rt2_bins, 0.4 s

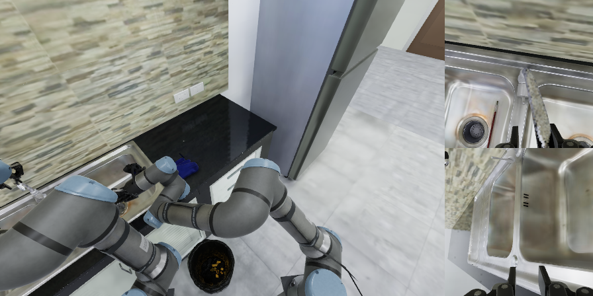R 374 468 121, -23 86 -45, 33 -36 -87, 26. L 444 837 223, 22 26 -94, 77 -64 0, 34. Camera -53 5 872, 68 -3 -73, -8 -100 -3

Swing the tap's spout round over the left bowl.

0 128 128 128 128 128 128 179 119 138 128 128 128 100 155
